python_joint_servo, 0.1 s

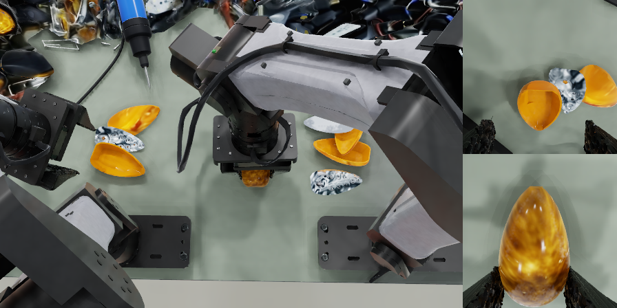R joints 53 94 48 -55 -12 49, 99 -2 23, -27 -2 -96, 3 -100 1, 41. L joints 42 65 37 -69 14 -26, 117 232 69, 6 -28 -96, 92 -35 16, 61. Camera -36 2 704, 22 4 -97, 1 -100 -4
right.servo_j([0.917, 1.636, 0.836, -0.958, -0.203, 0.853])
right.gripper.move(0.041)
left.servo_j([0.730, 1.142, 0.642, -1.213, 0.250, -0.455])
left.gripper.move(0.061)

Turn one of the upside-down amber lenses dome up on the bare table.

right.servo_j([0.916, 1.642, 0.833, -0.934, -0.180, 0.865])
right.gripper.move(0.039)
left.gripper.move(0.060)
